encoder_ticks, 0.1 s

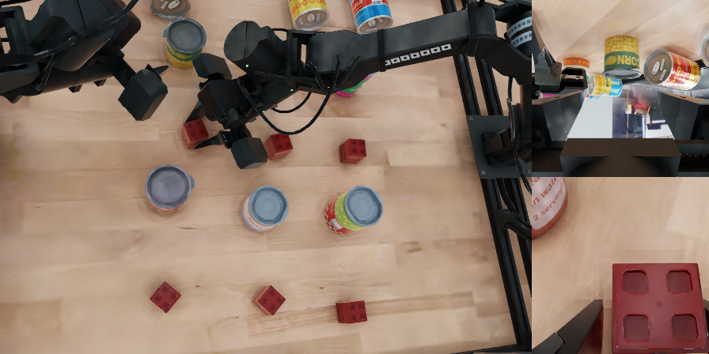R joints -8 134 91 -6 -19 -21, 30 116 20, -23 66 -72, 94 33 0, 39. L joints 16 54 16 2 -20 -15, 126 199 103, 52 -65 -56, 78 63 0, 80. Camera -232 206 697, 26 -27 -93, -9 -96 26
1954,3577,3081,1976,1836,1811,39,2228,2666,2235,2066,1822,1883,80

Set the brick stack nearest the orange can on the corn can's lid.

1955,3577,3082,1975,1837,1812,16,2228,2666,2235,2066,1822,1883,80
